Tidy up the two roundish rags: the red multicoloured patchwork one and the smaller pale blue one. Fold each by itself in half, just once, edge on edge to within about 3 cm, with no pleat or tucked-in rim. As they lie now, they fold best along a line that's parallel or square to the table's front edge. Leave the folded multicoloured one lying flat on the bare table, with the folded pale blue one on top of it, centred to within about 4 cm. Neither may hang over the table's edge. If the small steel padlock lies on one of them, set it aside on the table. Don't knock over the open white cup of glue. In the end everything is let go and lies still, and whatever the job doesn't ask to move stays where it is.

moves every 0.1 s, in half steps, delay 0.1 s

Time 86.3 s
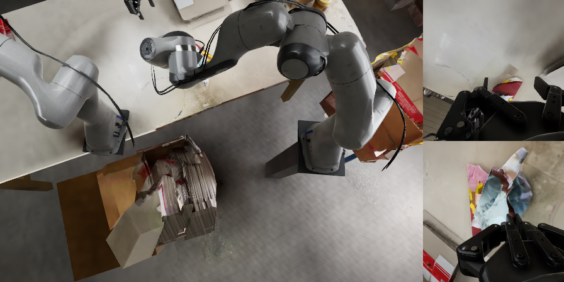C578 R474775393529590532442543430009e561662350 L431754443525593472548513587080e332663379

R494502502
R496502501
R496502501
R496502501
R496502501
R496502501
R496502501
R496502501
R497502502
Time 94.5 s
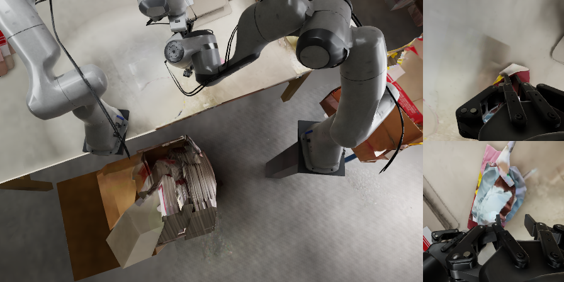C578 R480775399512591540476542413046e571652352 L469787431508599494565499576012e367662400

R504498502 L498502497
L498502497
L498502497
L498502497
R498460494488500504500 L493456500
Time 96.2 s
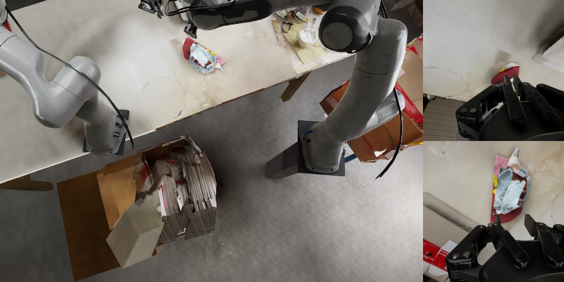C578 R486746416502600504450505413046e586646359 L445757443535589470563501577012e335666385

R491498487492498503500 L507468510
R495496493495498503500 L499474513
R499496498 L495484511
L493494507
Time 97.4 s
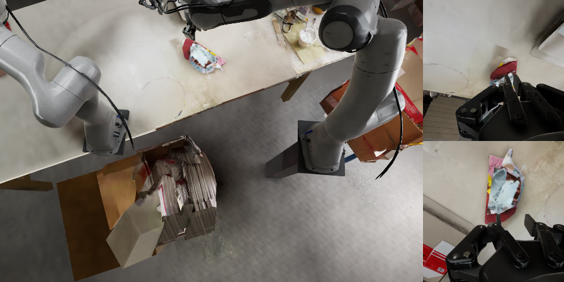C578 R484746413500600500451500413046e586646360 L446752444535588469565500576012e336666385

L501504497
L503502498
L503502498
hold
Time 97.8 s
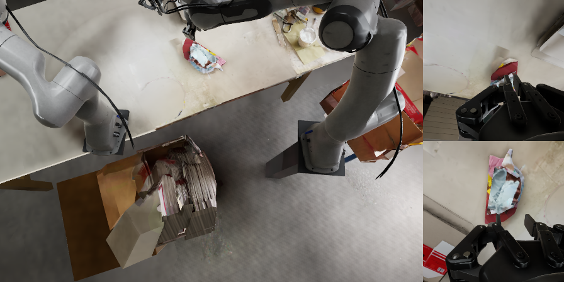C578 R484746413500600500451500413046e586646360 L446753444535588469566501576012e336665385

hold
hold
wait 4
R501498502500500500540 L502500503502498499540
R501498502500500500540 L501500502502498499540
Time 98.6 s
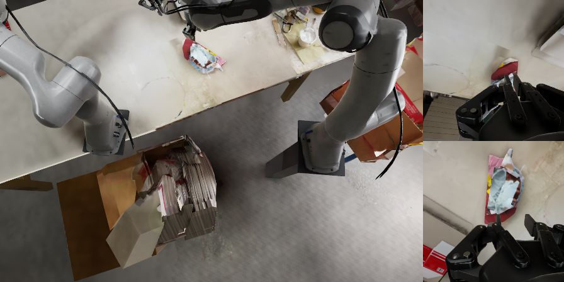C578 R484747413500600500452500413047e586646360 L446753444535588468566501575013e336665385

R501498502500500500539 L501500502502498499540
R501498502500500500531 L500500500500498500540
R501498502500500500522 L497500499500500500540
R500498500500500500514 L497500499500500500540
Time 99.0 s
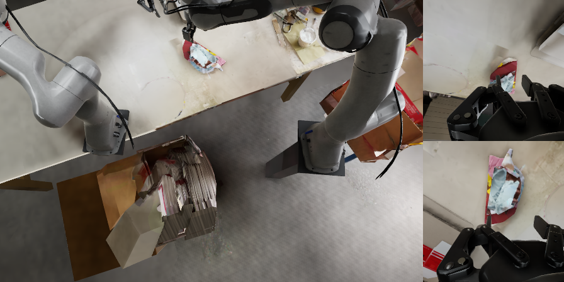C578 R484747413500600500451500413074e586646360 L447753444536588469565500576042e336665385

R500498500500500500505 L497500499500500500537
L497500499500500500527
L497500499500500500518
L497500499500500500509
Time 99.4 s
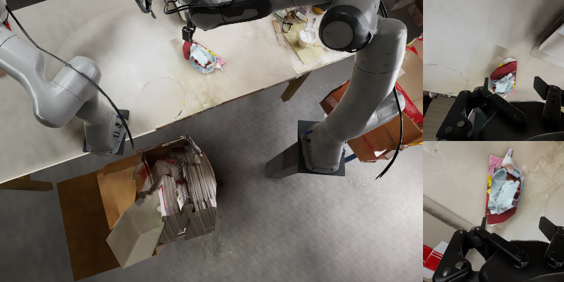C578 R484747413500600500451500413088e586646360 L446753444536588469565500576083e336665385

hold
hold
hold
hold
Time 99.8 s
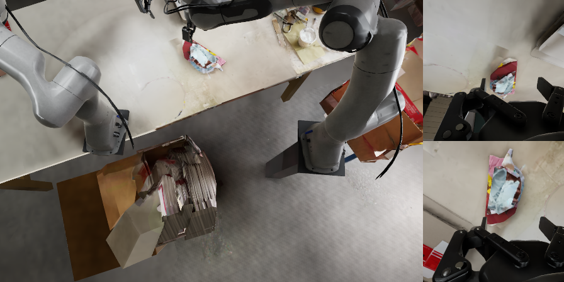C578 R484746413500600500451500413088e586646360 L446753444536588469565500576087e336665385

hold
hold
hold
hold
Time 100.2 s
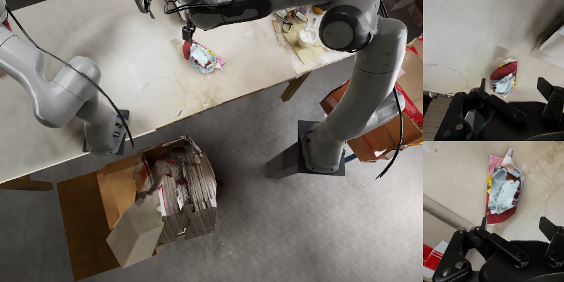C578 R484746413500600500451500413088e586646360 L446753444536588469565500576087e336665385

hold
hold
hold
hold
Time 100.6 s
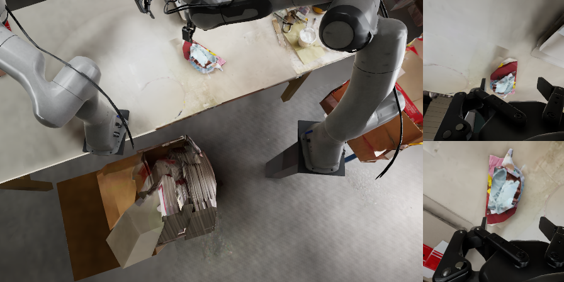C578 R484746413500600500451500413088e586646360 L446753444536588469565500576087e336665385

done
